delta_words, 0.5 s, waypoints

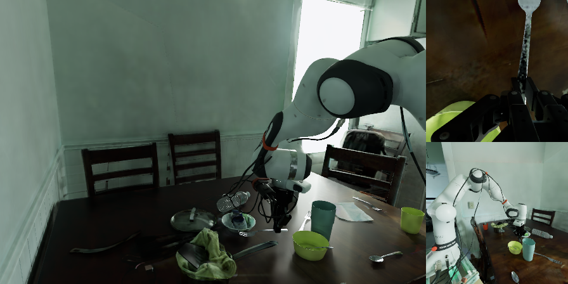R 249 516 872, -8 100 -3, -15 2 99, 13. Camera 573, 1 22 98, 100 -2 0

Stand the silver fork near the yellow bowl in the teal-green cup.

R right 43 up 169 away 13 tipaway 8 ccw 6 tipright 36 close 13
